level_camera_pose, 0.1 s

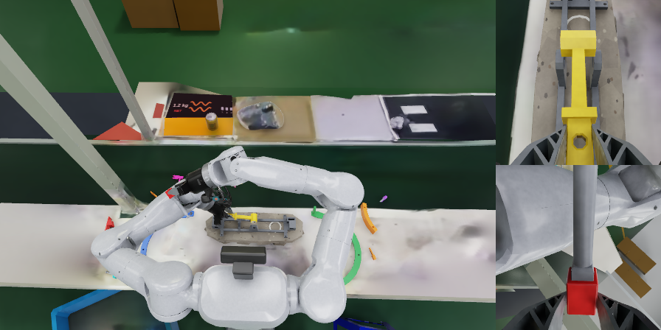R -258 825 423, -86 51 -6, -33 -64 -70, 20. L -100 1164 478, 53 85 -1, -1 0 -100, 18. Camera 1317, -2 85 53, 100 2 0
R435706356414551494467436430020 L475791369553585499499500400018

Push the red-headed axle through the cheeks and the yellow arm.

R436705358414550496466437430000 L475791369553585499499500400000
